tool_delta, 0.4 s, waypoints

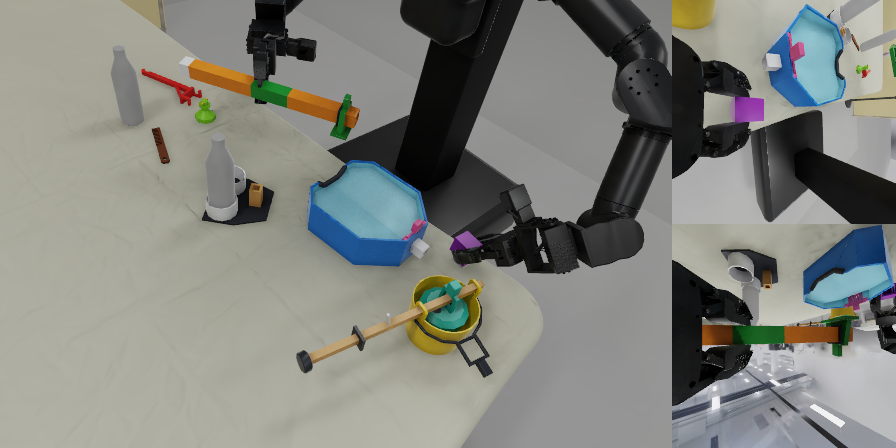R -95 628 998, 3 8 -100, -3 -100 -8, 33. L 409 823 742, -38 74 55, 82 -1 58, 42. Camera 865, 9 72 69, 99 -13 0

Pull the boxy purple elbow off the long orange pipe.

R500500500500500500467 L500498500501500501519
